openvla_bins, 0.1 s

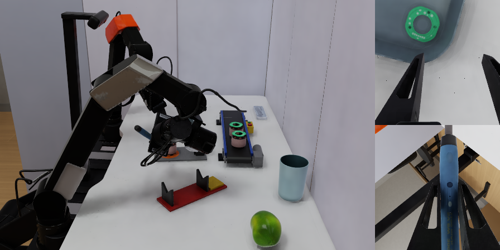R -97 38 1059, -41 17 90, -20 94 -27, 15. L -79 -18 1319, 41 76 51, 38 37 -85, 52. Camera 573, 0 -92 -40

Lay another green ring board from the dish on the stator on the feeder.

128 128 128 128 128 128 0 132 125 135 125 114 126 141
